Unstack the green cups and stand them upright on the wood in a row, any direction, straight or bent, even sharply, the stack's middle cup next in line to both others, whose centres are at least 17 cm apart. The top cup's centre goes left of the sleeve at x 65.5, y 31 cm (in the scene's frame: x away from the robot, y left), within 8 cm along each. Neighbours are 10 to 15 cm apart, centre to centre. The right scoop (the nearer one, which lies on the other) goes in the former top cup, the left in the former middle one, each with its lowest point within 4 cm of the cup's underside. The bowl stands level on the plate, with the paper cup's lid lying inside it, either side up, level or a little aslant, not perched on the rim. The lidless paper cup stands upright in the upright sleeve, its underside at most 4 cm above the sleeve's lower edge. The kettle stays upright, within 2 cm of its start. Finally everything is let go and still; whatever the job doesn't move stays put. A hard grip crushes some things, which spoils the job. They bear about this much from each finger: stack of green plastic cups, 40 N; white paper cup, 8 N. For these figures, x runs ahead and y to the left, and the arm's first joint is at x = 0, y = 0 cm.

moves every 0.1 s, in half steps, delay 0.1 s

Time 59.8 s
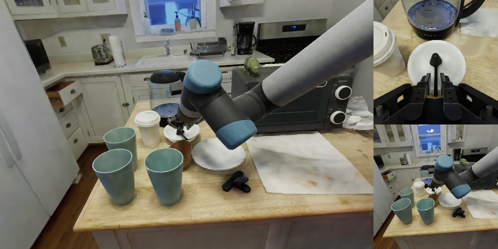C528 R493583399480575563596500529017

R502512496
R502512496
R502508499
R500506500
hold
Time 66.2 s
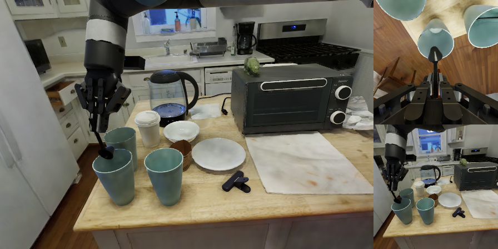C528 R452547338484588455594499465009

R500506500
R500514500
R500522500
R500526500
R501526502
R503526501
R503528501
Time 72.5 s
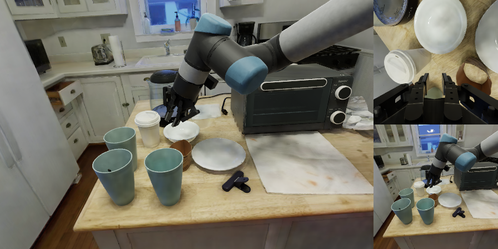C528 R485573389457587523567548443024

R572570537519516507500
R568560527516516506500
R564550518516514506500
R553540511513512506500
R542530506509508503500
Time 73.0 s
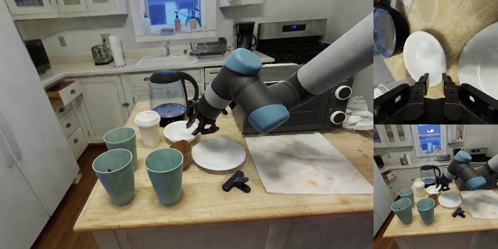C528 R501585396456580541557560444024

R525522502504504502500
R512514500
R503510498
R501510497
R501508497
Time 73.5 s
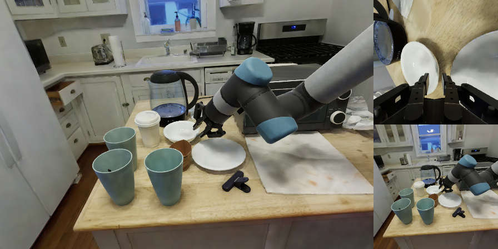C528 R505587397456577545554563445024

R499508498
R499508498
R500506500
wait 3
R497506502
R493510504
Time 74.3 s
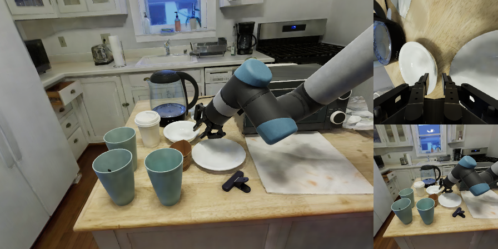C528 R505588397456578545554563444024

R490514507
R488516510
R488516510
R486516512
R488514510
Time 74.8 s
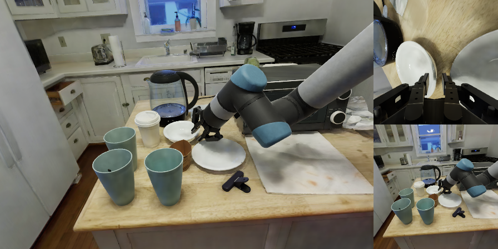C528 R503592398456578544555563444024

R489514509
R493508507
R495504503
R497500502
R498502501
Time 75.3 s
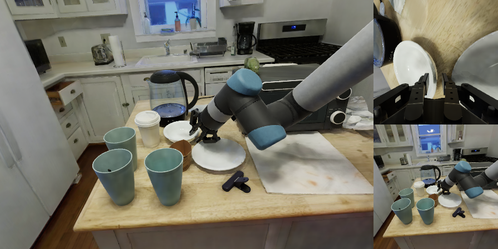C528 R501594400456578545555563445024

hold
R497500502
R497500502
hold
R500502500
R498502501
R498500501500500500476
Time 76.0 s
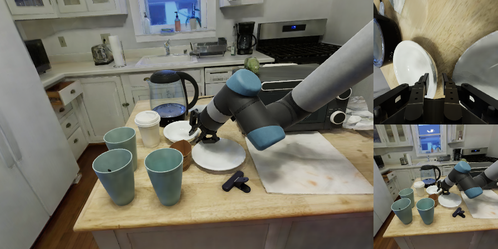C528 R501595400456578545555563445024

R500500500500500500476
R500498500500500500480
R500498500500500500491
R504488495500500500491
R507476488500500500491
